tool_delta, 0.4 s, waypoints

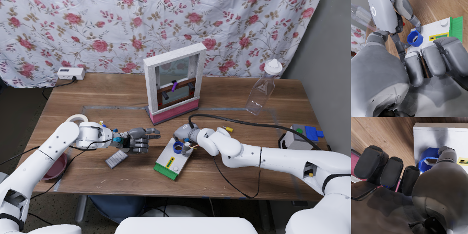R 46 911 496, 2 100 -7, 32 -7 -95, 45, tips -43 -141 234, -40 -198 236, -13 -144 135, 8 -147 132, 29 -154 129. L -56 798 492, 100 -2 2, 2 100 2, 21, tips -58 150 223, -58 179 224, -25 147 126, -5 153 128, 13 161 121. Camera 968, 1 81 59, 100 -2 0

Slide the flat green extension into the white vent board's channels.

R498501515499500499455t500500500i500500500m500500500 L500500500500500500502t500501500i500499500
